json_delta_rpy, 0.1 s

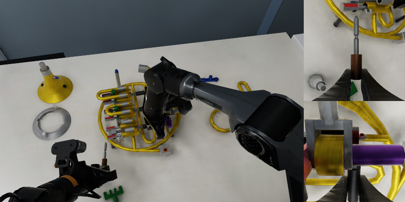R 346 -21 74, -1 13 -99, -100 -5 0, 13. L 221 128 95, 42 -49 -76, -20 -87 45, 12. Camera -5 37 736, 54 -9 -83, -17 -99 0

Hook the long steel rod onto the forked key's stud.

{"right": {"grip": 0.00}, "left": {"position": {"x": -2.0, "y": -6.5, "z": -5.6}, "rotation": {"roll": -0.3, "pitch": 1.8, "yaw": 1.8}, "grip": 0.00}}
